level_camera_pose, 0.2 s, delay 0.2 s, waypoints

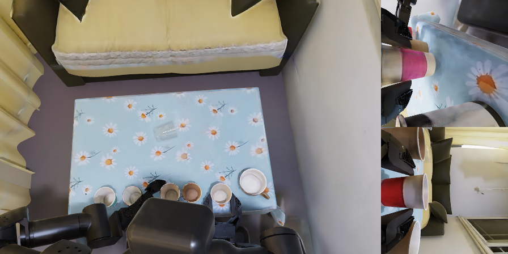R 99 1227 169, -6 -16 98, 100 1 7, 70. L -81 1240 170, 63 64 43, -56 0 83, 67. Camera 1298, -1 94 33, 100 1 0
R525807292494484598600501507070 L480810293563564543444500583067

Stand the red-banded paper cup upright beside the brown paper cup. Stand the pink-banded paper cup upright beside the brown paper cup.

R525808293493483598600501507063 L480812292564564542444501583060
